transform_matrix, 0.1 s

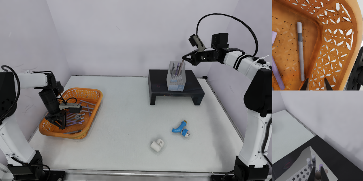R 559 -259 293, 61 69 -39, 75 -66 1, 7. L 219 374 82, -36 -27 -89, -88 -24 42, 23. Camera -169 10 668, 75 1 -66, 2 -100 1
right matrix: 0.251 0.751 0.610 0.559 0.298 -0.660 0.690 -0.259 0.921 0.008 -0.390 0.293; gripper: 0.007
left matrix: 0.325 -0.876 -0.356 0.219 -0.933 -0.237 -0.270 0.374 0.152 0.420 -0.895 0.082; gripper: 0.023

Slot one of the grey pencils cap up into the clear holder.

right matrix: 0.289 0.751 0.594 0.566 0.298 -0.660 0.689 -0.259 0.910 -0.022 -0.415 0.272; gripper: 0.000
left matrix: 0.325 -0.879 -0.349 0.227 -0.934 -0.239 -0.267 0.374 0.151 0.412 -0.898 0.040; gripper: 0.021
